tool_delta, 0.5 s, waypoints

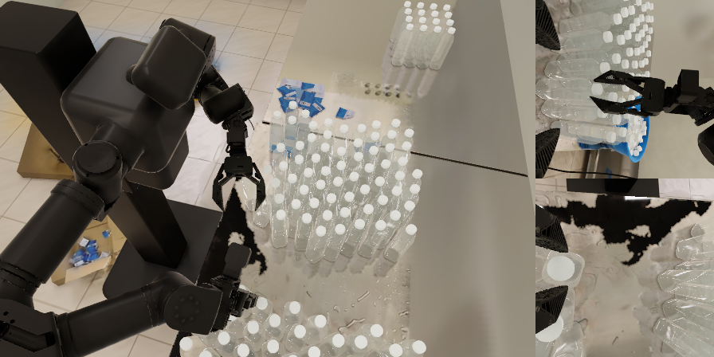R -72 962 268, 12 93 35, 95 0 -33, 41. L -78 878 455, 3 34 -94, -100 0 -4, 86. Camera 1148, 0 84 55, 100 0 0

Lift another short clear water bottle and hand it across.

R500499499500500500459 L500500500500500500499
